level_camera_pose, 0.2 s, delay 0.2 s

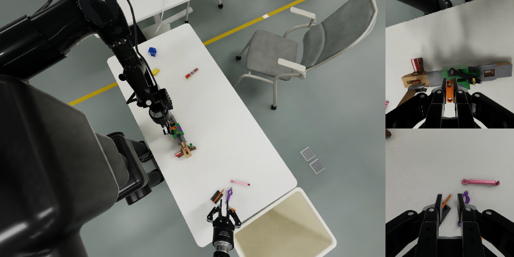R 137 734 -162, 19 70 69, 98 -11 -16, 24. L -117 710 170, 9 97 -21, -29 23 93, 13. Camera 846, 0 97 23, 100 0 0
R534684209519570569598489484024 L471678293509597479471523593013

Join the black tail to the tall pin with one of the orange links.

R539693206522578559596492474024 L471680292508598483473518595000
